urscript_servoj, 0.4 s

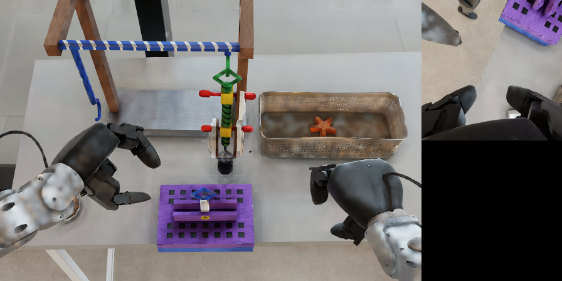R joints -69 -73 105 -27 20 34 -38, 291 -138 78, -1 26 -97, 87 48 12, 34, tips -21 78 124, -20 120 117, -53 60 57. L joints -55 82 -70 -23 -52 20 20, 298 117 144, -3 -70 -72, 99 -13 9, 38, tips 4 59 128, 3 105 132, 42 40 58. Camera -3 -1 702, 55 5 -83, 6 -100 -2
servoj([-1.2062, -1.2737, 1.8358, -0.4745, 0.3500, 0.5927, -0.6596]) # right
rq_move(163) # right
set_thumb([-0.021, 0.078, 0.124]) # right
set_index([-0.020, 0.120, 0.117]) # right
set_middle([-0.053, 0.060, 0.057]) # right
servoj([-0.9548, 1.4251, -1.2279, -0.4057, -0.9027, 0.3551, 0.3489]) # left
rq_move(152) # left
set_thumb([0.004, 0.059, 0.128]) # left
set_index([0.003, 0.105, 0.132]) # left
set_middle([0.042, 0.040, 0.058]) # left

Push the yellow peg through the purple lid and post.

servoj([-1.2325, -1.3273, 1.9318, -0.3889, 0.1382, 0.5160, -0.6450]) # right
rq_move(172) # right
set_thumb([-0.021, 0.077, 0.125]) # right
set_middle([-0.053, 0.060, 0.056]) # right
servoj([-0.9480, 1.5538, -1.1793, -0.2850, -0.8826, 0.1082, 0.1267]) # left
rq_move(134) # left
set_thumb([0.003, 0.059, 0.128]) # left
set_index([0.003, 0.104, 0.132]) # left
